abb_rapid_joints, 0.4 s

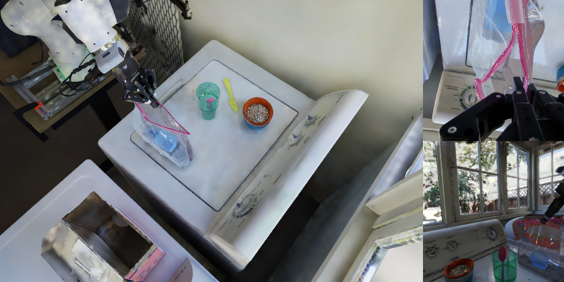R joints 7 -16 -6 -150 13 169 -29, 556 7 244, 58 8 -81, -24 97 -7, 3. Camera 1019 -249 984, -30 33 -89, 74 67 0
MoveAbsJ [7.0,-16.2,-6.1,-149.6,13.4,169.4,-29.2], vmax, fine, tool0;
g_MoveTo 3.3;

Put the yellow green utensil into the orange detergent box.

MoveAbsJ [8.2,-15.5,-7.2,-149.6,15.8,171.3,-32.3], vmax, fine, tool0;
g_MoveTo 38.1;
